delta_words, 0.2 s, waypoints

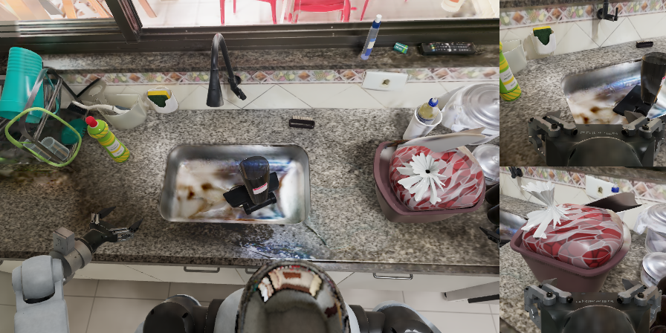R 617 911 274, -36 58 73, 90 -1 44, 102. L -435 914 317, 34 58 74, 91 -1 -41, 102. Camera 1116, -6 89 45, 100 7 0

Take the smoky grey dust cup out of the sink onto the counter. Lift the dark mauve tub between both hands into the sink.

R right 1 down 2 tipaway 0 close 5 L right 5 away 1 tipaway 0
